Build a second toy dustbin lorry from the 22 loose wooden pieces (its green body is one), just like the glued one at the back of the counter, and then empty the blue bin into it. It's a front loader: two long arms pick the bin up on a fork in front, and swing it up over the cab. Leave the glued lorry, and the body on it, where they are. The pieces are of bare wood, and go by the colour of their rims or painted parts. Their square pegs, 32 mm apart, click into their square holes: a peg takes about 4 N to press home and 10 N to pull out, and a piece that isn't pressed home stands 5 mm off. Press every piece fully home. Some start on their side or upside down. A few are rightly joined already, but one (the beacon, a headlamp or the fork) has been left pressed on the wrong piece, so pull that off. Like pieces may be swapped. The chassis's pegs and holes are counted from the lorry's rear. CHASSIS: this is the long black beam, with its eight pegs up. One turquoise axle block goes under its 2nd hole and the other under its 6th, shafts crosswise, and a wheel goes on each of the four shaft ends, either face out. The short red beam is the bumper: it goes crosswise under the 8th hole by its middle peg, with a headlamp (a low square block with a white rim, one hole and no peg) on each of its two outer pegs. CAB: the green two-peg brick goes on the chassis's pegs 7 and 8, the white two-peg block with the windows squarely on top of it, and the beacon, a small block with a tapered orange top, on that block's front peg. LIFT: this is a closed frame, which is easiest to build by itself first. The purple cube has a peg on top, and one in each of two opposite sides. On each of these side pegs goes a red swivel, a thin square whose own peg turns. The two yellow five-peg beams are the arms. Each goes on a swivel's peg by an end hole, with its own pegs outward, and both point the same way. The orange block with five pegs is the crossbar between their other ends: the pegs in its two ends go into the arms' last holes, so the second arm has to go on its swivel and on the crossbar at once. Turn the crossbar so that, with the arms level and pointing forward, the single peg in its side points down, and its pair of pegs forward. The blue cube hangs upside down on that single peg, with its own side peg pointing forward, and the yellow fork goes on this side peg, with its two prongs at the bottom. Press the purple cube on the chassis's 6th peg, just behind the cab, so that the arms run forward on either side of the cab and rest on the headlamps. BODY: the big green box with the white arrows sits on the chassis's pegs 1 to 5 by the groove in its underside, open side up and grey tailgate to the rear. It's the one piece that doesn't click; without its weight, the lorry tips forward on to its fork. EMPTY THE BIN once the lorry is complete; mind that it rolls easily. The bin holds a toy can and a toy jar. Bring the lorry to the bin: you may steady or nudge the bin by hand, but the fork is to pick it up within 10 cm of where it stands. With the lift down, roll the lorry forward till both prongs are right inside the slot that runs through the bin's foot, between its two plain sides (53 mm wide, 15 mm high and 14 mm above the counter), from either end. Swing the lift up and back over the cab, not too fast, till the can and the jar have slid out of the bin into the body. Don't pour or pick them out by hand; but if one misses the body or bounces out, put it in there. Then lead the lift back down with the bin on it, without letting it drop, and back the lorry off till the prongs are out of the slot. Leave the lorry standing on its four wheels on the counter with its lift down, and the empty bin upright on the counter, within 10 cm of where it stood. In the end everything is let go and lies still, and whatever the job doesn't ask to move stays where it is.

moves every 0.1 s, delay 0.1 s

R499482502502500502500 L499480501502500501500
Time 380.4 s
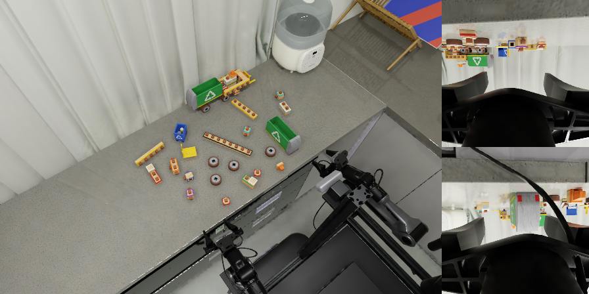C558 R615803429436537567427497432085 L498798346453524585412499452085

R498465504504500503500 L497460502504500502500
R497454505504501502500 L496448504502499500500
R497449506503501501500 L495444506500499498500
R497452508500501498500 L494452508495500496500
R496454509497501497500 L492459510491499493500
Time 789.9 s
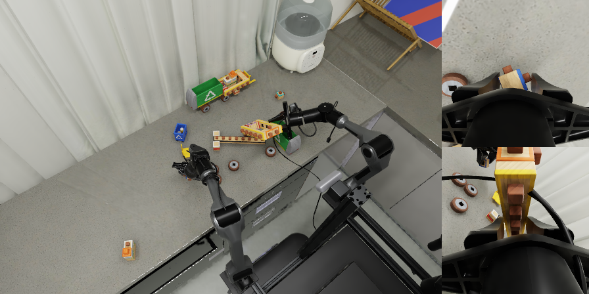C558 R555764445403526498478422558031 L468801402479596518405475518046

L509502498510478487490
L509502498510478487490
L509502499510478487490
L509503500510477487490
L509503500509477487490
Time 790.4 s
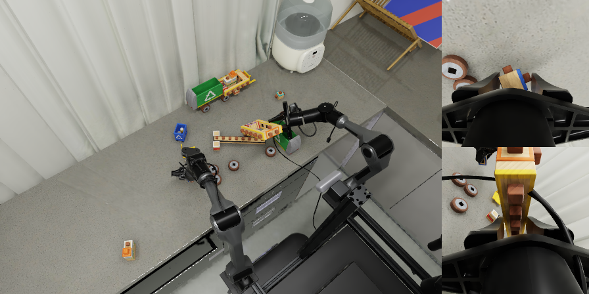C558 R555764445403526498478422558031 L470801399485596522402488487046

L508503501509477487490
L508503501509477486490
L507503502507484489490
L507503504506491493490
L507503506504496496490
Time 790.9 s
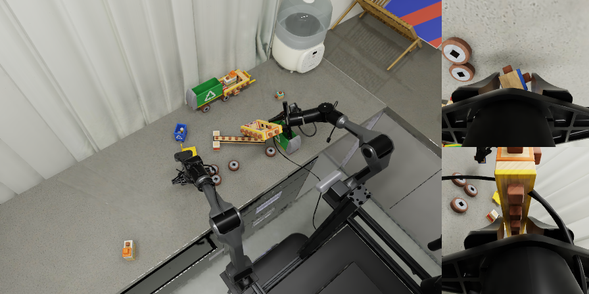C558 R555764445403526498478422558031 L471801397489596525407500462046

L506502506504498497490
L506502507504498497490
L506502507504499497490
L505502506503499497490
L504501504
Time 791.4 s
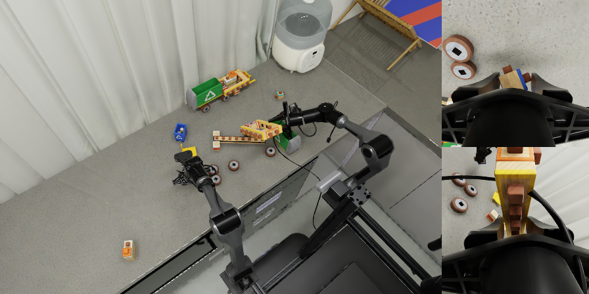C558 R555764445403526498478422558031 L472801399491596528408503461046

L502501502
hold
hold
hold
L501501498501493496490
L502501496503486493490
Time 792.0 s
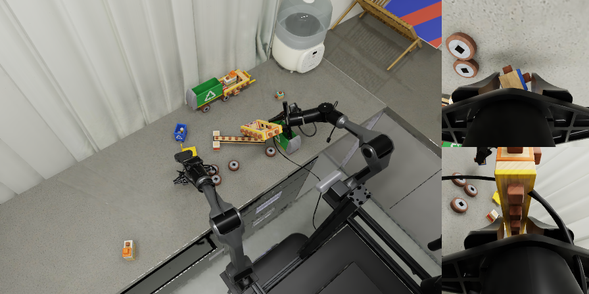C558 R555764445403526498478422558031 L472801399492596529409504460046

L502502494504481490490
L502501494504479489490
L502500494504478489490
L502500495504478489490
L502500495504479488490
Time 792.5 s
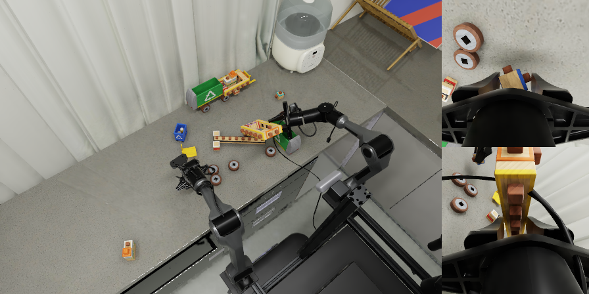C558 R555764445403526498478422558031 L474802397496595531426518436046

L502501495503479488490
L503501494503479488490
L503501494503478488490
L503502494502478487490
L503502495502479487490
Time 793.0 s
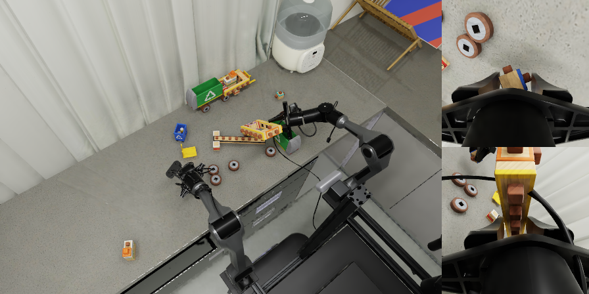C558 R555764445403526498478422558031 L475803395501594535452531418046

L504502495502479487490
L505503495502479487490
L505503495501479487490
L504503495501479486490
L504503495501479486490
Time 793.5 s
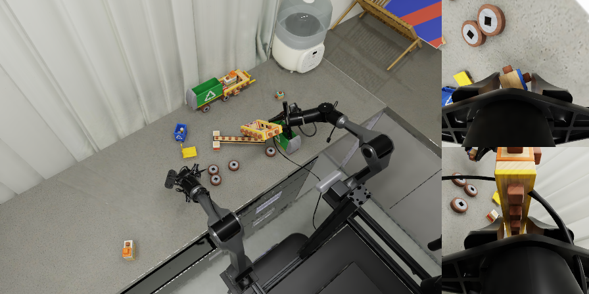C558 R555764445403526498478422558031 L475804393504593537485538409046

L505503495501479486490
L505504495500479486490
L505504495500479485490
L506504495500479485490
L506504495500479485490
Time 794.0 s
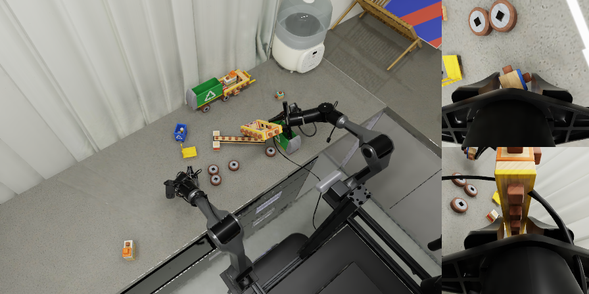C558 R555764445403526498478422558031 L476805391508591540519538409046

L506505496500480484490
L506505496499480484490
L507505496499480484490
L507506496499479483490
L508506496499479483490
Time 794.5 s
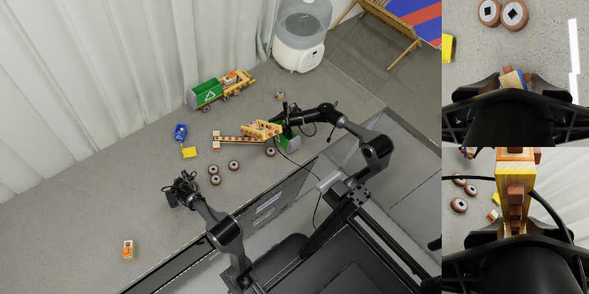C558 R555764445403526498478422558031 L477807389511590542550532419046

L508506496498480482490
L508506497498480482490
L508506497498480482490
L509508497497480481490
L509508497497480481490
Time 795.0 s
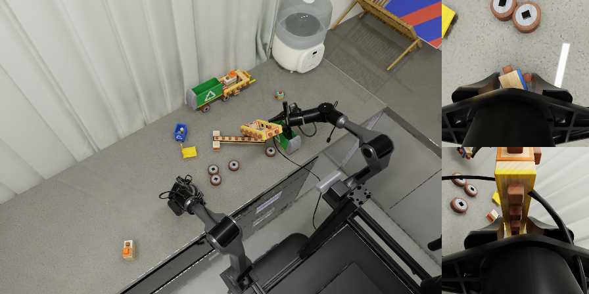C558 R555764445403526498478422558031 L477808388514589544576519437046

L509509498497480480490
L508510499497481480490
L508509499497487484490
L509507499498494489490
L509505500499498492490
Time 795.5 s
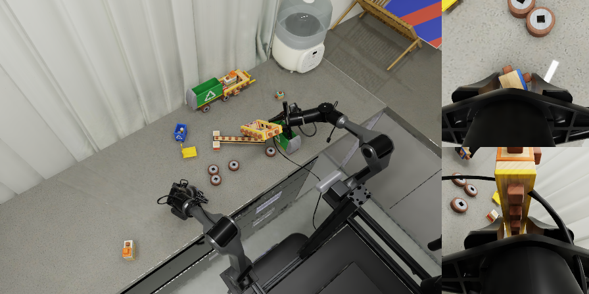C558 R555764445403526498478422558031 L477810387516587546589506456046

L509504500499499493490
L509504500499500493490
L510504500499500493490
L509503499499500494490
L508502498499501495490
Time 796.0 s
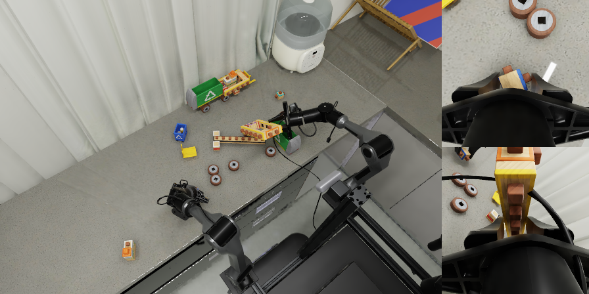C558 R555764445403526498478422558031 L478811388518587546590504457046

L505501498499501497490
L503501499
hold
hold
hold
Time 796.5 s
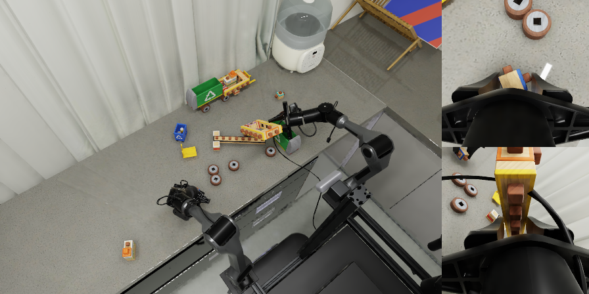C558 R555764445403526498478422558031 L479811387521587545590501457046

L501504500
L500508500
L500510500
L498510501
L497509502
L496509502
L497510502
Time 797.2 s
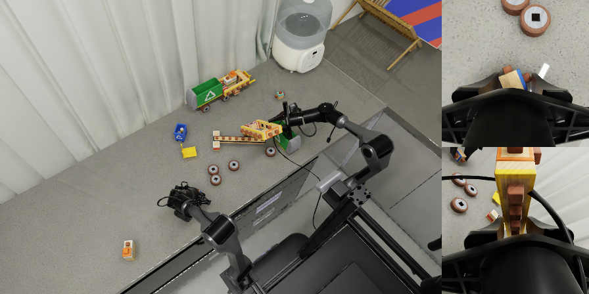C558 R555764445403526498478422558031 L480815387523587545590499457046

L497507502
L497504501
L497501501
L497501501
L497501501
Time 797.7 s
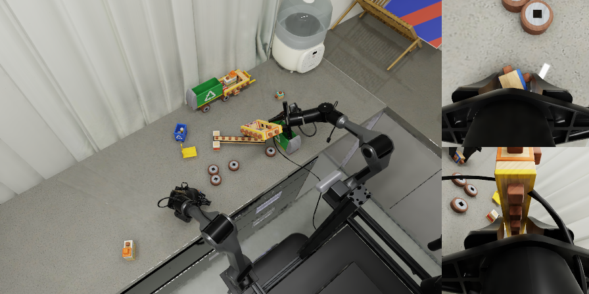C558 R555764445403526498478422558031 L480817387522587545590499457046

L497501501
L498501501
L498500501
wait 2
L499500500500500500517
L499500500500500500517
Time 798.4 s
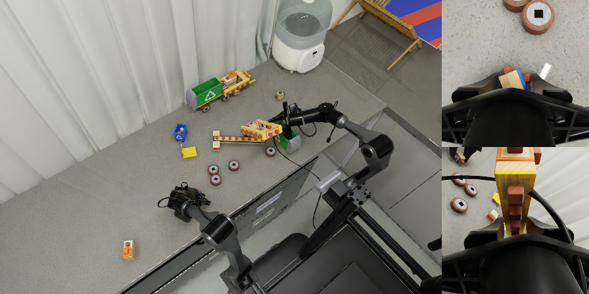C558 R555764445403526498478422558031 L479817387522587545590500457054

L499500500500500500514
hold
hold
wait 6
L500488497
L498477493
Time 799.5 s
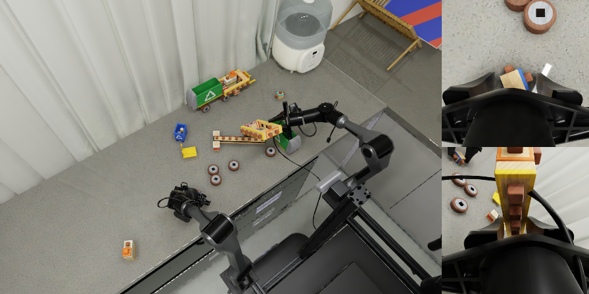C558 R555764445403526498478422558031 L479817387522586545590500457062

L496468492501501502500
L495464491501502503500
L497472493502508508500
L499481495502513512500
L499488497503517515500
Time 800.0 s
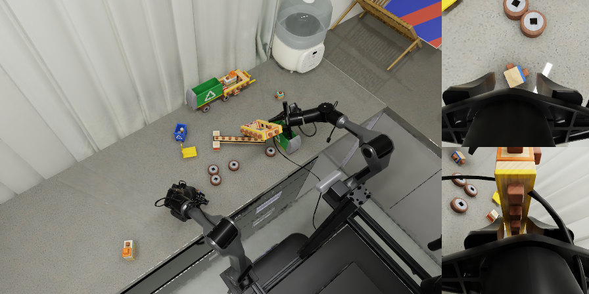C558 R555764445403526498478422558031 L478806384520587545587505451062

L499490499503520516500
L500490500503521516500
L500491501503521517500
L500491501503521517500
L499492501503521517500
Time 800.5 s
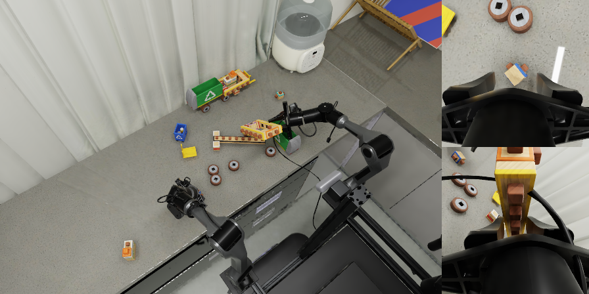C558 R555764445403526498478422558031 L479803383516589543565523428062

L497492501503521517500
L497493501503521517500
L497493501503521517500
L497493502502521517500
L496493502502521517500
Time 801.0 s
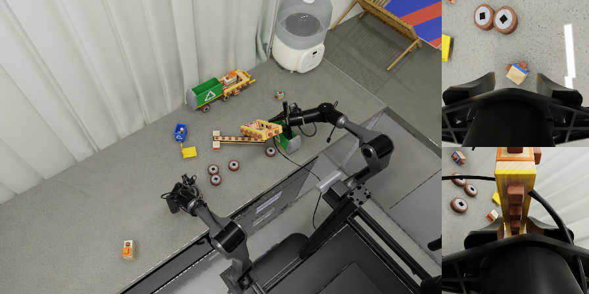C558 R555764445403526498478422558031 L479802383513590541540534415062

L496494502502521517500
L495494502502522517500
L495494502502522517500
L495494502502522518500
L494493502502522518500
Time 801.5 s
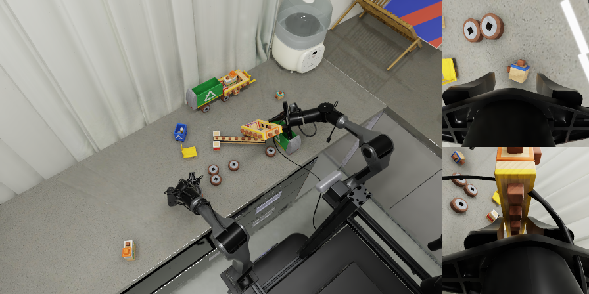C558 R555764445403526498478422558031 L480801382510592539507538408062

L494494502501522517500
L494495502501522517500
L494495503501522517500
L494494503501523517500
L494494503501523517500
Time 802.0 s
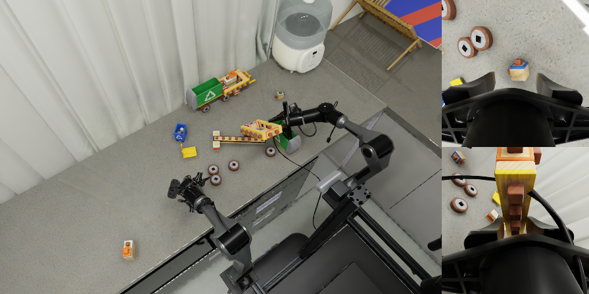C558 R555764445403526498478422558031 L481801381507593535473536411062

L493495503501523517500
L493495503501523517500
L493495504500523517500
L492496504500523517500
L492496504500523517500
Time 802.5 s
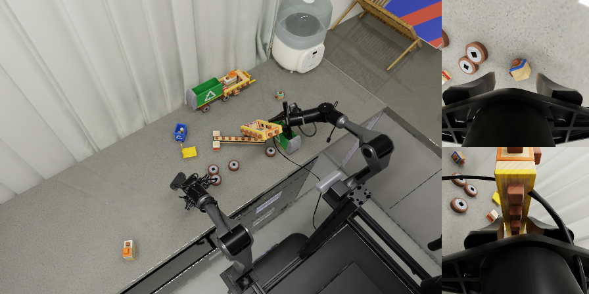C558 R555764445403526498478422558031 L482800380504595531439527426062

L492495504500523517500
L492495504500523517500
L491496504501516513500
L491496505502509510500
L491497505503504507500
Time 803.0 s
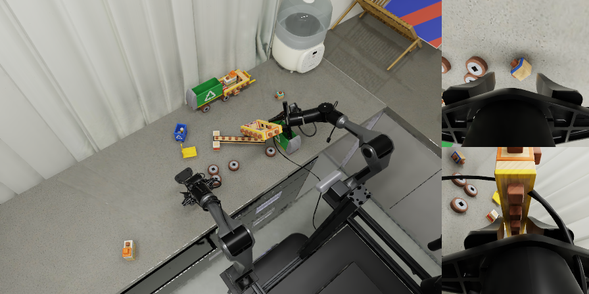C558 R555764445403526498478422558031 L482800380502596529422519441062

L491497505503502507500
L491497505503501507500
L491497505503501506500
L492498505502501505500
L495499503501501503500
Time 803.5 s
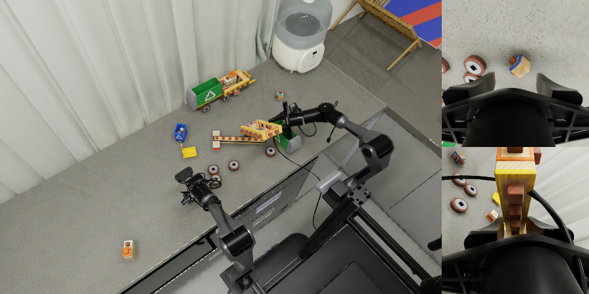C558 R555764445403526498478422558031 L480799381498595530420517442062

L497499502
L499499501
hold
hold
L500500500499507504500
L500500500498514507500
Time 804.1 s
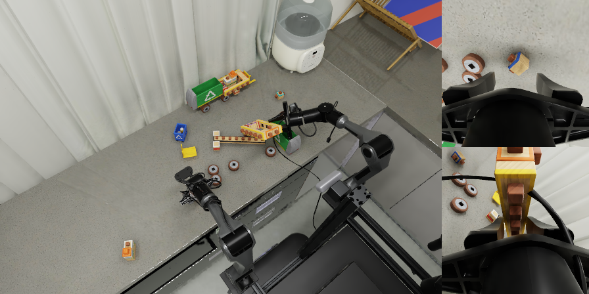C558 R555764445403526498478422558031 L480799381497595530419515444062

L501500500497519509500
L501500498496521510500
L501501498495522510500
L501501497495522510500
L501501497495522510500
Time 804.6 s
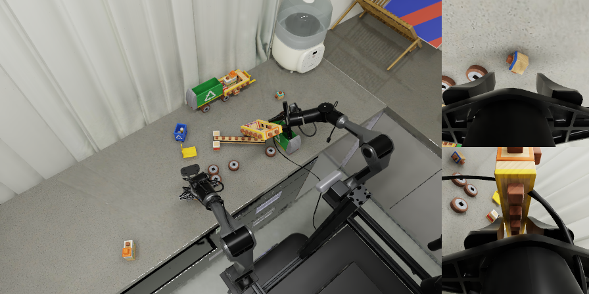C558 R555764445403526498478422558031 L480799381493596527405502470062

L501502497495521509500
L500502498494521509500
L500502498494521510500
L500502498494522510500
L500502497494522509500
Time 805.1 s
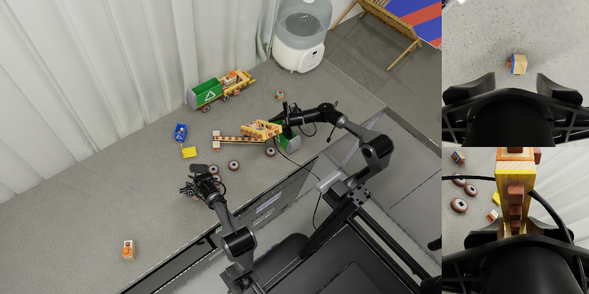C558 R555764445403526498478422558031 L481800381489597523401489501062

L500502497493522509500
L500502497493521509500
L500502497493521510500
L499502497493521510500
L499502497492522509500
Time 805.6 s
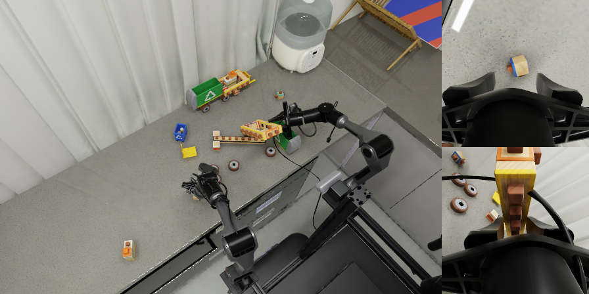C558 R555764445403526498478422558031 L482800380485597519408479533062

L499503497492522509500
L499503497491521509500
L499504496491521509500
L499504496491521509500
L499504496491521509500
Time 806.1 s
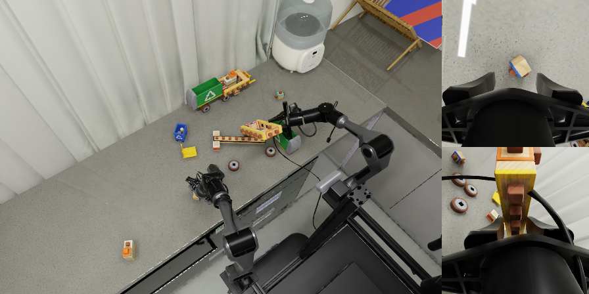C558 R555764445403526498478422558031 L482801380480597515426475562062

L498504496490521509500
L498504497490521509500
L498504496490521509500
L498505496489521509500
L498506496489521509500
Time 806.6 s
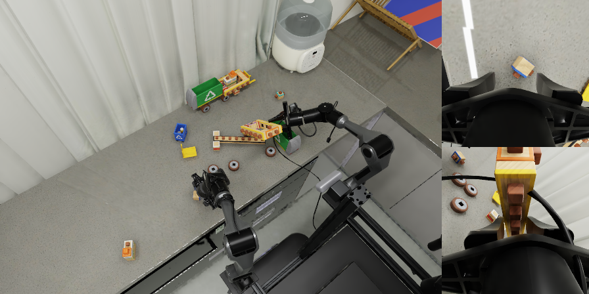C558 R555764445403526498478422558031 L483802380474596512451476584062

L497506496489521509500
L497507495488521508500
L497507495487521508500
L497508495487521508500
L497510495486521509500
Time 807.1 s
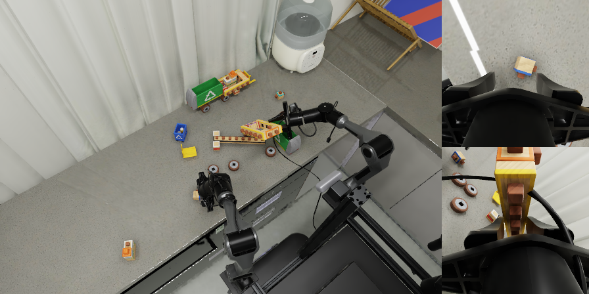C558 R555764445403526498478422558031 L483803380467594509484485598062

L496512495485521509500
L496512495485520508500
L495509495488513506500
L495507495492507504500
L496505494495502503500
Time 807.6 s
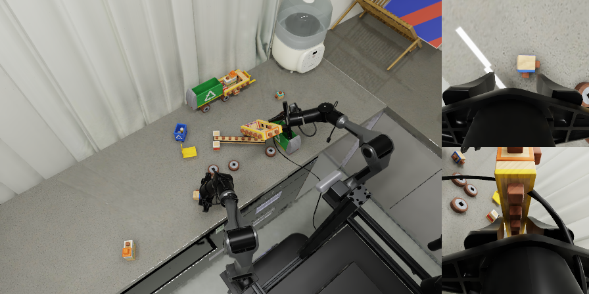C558 R555764445403526498478422558031 L483805380463593506506496600062

L496504494496500502500
L496504494496500502500
L495504494496500502500
L496504494496500502500
L497503495497499501500
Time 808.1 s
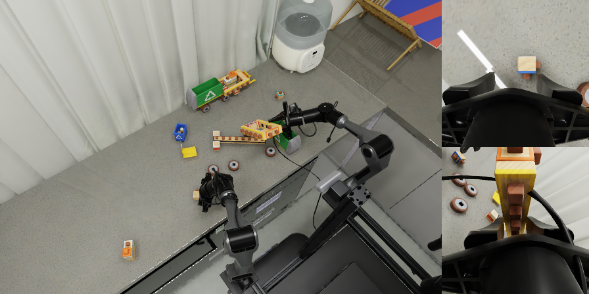C558 R555764445403526498478422558031 L482806380462592505507498600062

L499501496
L499500498
L500500498
hold
hold
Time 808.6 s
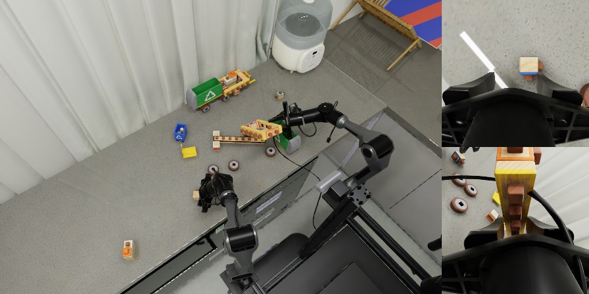C558 R555764445403526498478422558031 L482806379462592504507499600062

hold
hold
hold
L496499514
L493499526
L494498525
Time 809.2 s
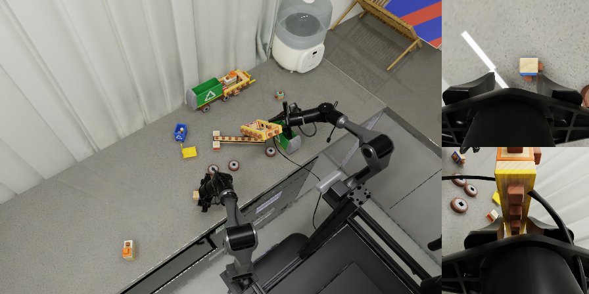C558 R555764445403526498478422558031 L481807382462592502506500600062

L494506517
L494512510
L494512508
L494511507
L495510506503501500500
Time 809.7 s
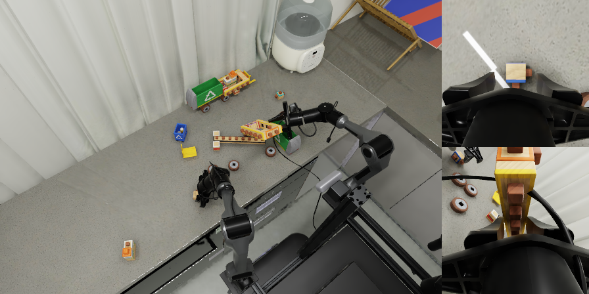C558 R555764445403526498478422558031 L479811386462592501506502600062

L496509504
L497508503
L497505502
L497505502
L497505502
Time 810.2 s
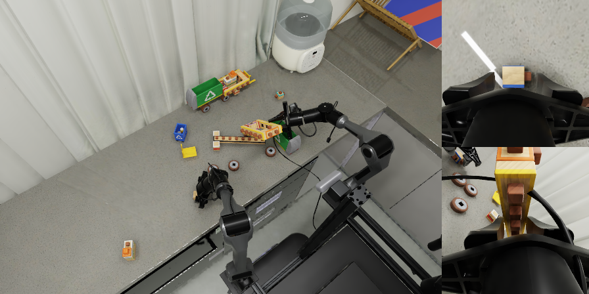C558 R555764445403526498478422558031 L478816386462592501506501600062

L497506502
L498505502
L498502502
L499499502
L499498502
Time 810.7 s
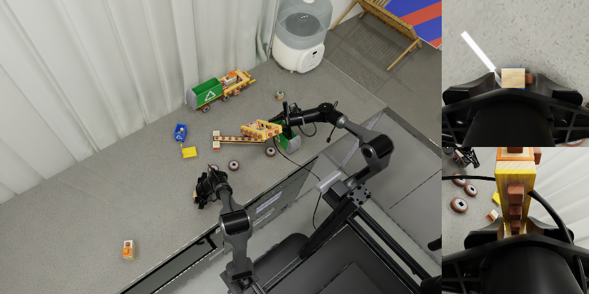C558 R555764445403526498478422558031 L478818386462592501506501600062

L499498502
L499498502
L499498502
L500498501
L500498500
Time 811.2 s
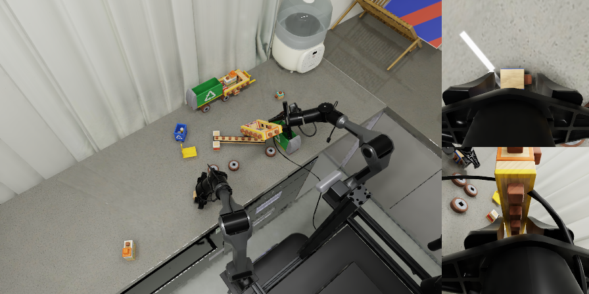C558 R555764445403526498478422558031 L477818387462592502506500600062

L500498500
L500498501
hold
hold
hold
L500499501500500500460
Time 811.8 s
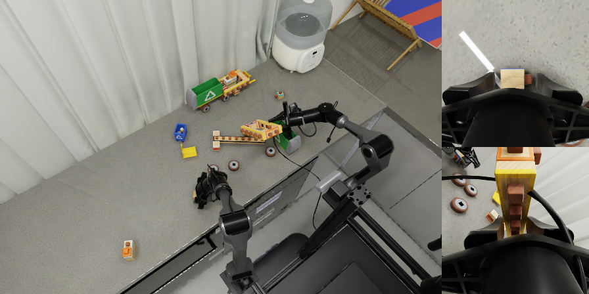C558 R555764445403526498478422558031 L477817387462592502506500600062

L500499501500500500460
L500499500500500500460
L500499500500500500460
L500499500500500500460
L500499500500500500460
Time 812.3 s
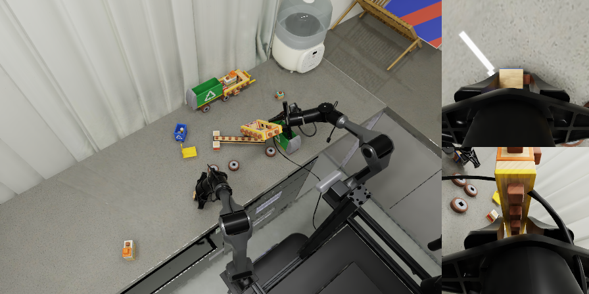C558 R555764445403526498478422558031 L477817387462592502506500600042

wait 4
L500487501
L500474500
L500473500508497501490
L501479498514494501490
L501487498519491500490
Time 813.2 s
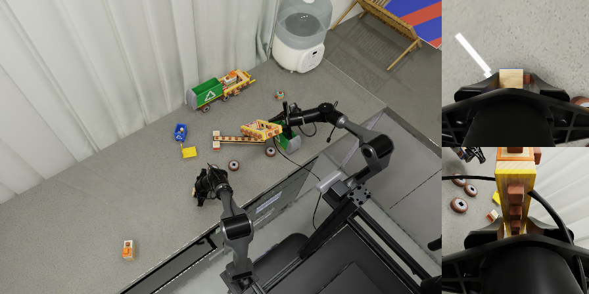C558 R555764445403526498478422558031 L477809387460591509504492600042

L500492499521490499490
L499494500522490498490
L498495502523491497490
L499496503523491496490
L499497504523491495490
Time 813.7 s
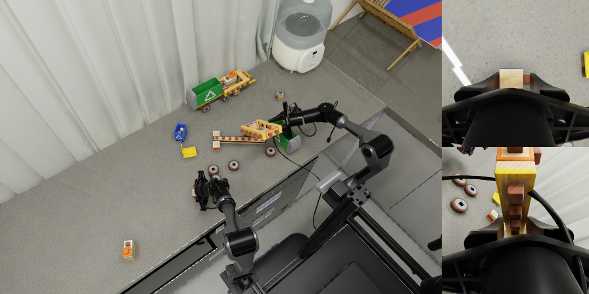C558 R555764445403526498478422558031 L477805386459586529489464592042

L500498504523491493490
L500498505523491492490
L501498505523491491490
L501498506523491490490
L502499506523492488490
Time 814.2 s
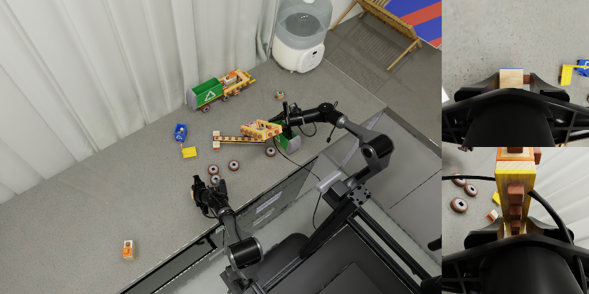C558 R555764445403526498478422558031 L476804384459579547472441575042

L502499507523492487490
L503499507523493486490
L503499507523492485490
L503499508522493484490
L503498508522492483490
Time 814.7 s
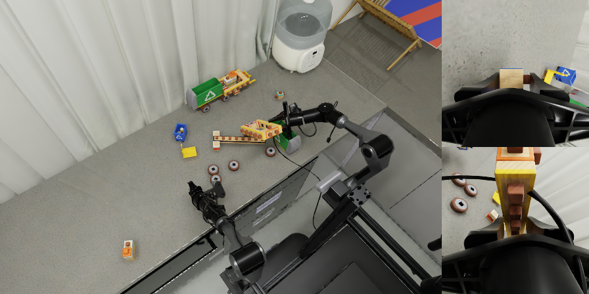C558 R555764445403526498478422558031 L475804383463570561454430554042

L503498508522492481490
L503498508522492480490
L505498508522494479490
L506499508521494479490
L505500508520494478490
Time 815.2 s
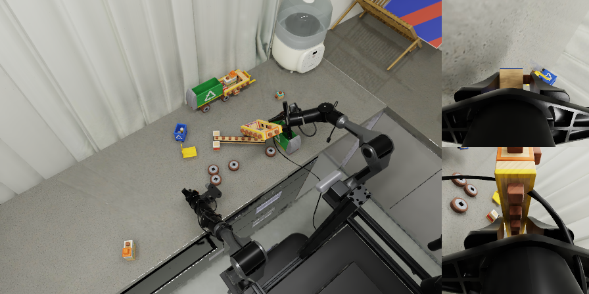C558 R555764445403526498478422558031 L474804383468561572433432529042

L505502507519494477490
L504503507519494476490
L505503507519495475490
L505502507518495475490
L505502507518495475490
